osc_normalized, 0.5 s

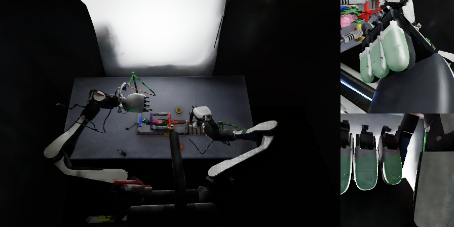R 380 -129 89, -2 78 -63, -100 -5 -2, 11, tips 31 84 66, 35 49 73, 15 70 -3, 30 67 -19, 44 66 -31. L 404 158 230, 34 -15 -93, -7 -99 13, 84, tips 2 -131 86, 3 -22 91, 16 -80 19, 36 -79 13, 54 -79 7. Camera -132 25 1203, 46 -3 -89, -1 -100 2

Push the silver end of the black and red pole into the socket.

[-0.019, 0.007, 0.092, -0.173, -0.005, -0.029, 1.00, 0.000, 0.000, 0.000, 0.000, 0.000, 0.000, 0.000, 0.000, 0.000, 0.000, 0.000, 0.000, 0.000, 0.000, 0.000, 0.000, 0.000, 0.000, 0.000, 0.000, 0.000, -0.82, 0.000, 0.000, 0.000, 0.000, 0.000, 0.000, 0.000, 0.000, 0.000, 0.000, 0.000, 0.000, 0.000, 0.000, 0.000]
